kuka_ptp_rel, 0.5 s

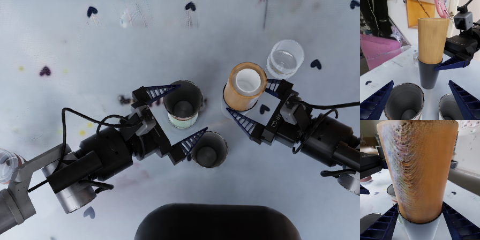R joints -34 -62 68 -85 -23 -38 -62, 404 -109 170, 49 86 -11, 87 -49 -1, 75. L joints -19 49 -52 -106 22 -9 76, 369 -7 189, 53 -84 -13, -84 -54 0, 103. Camera 127 8 1145, 22 1 -98, 2 -100 0

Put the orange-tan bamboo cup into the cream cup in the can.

R: PTP_REL {A1 -0.11, A2 7.30, A3 2.00, A4 12.41, A5 1.87, A6 -6.00, A7 -0.19}
R: GRIP(58.8)
L: PTP_REL {A1 -2.03, A2 -2.87, A3 -1.56, A4 0.53, A5 -0.69, A6 1.82, A7 0.50}
L: GRIP(103.0)
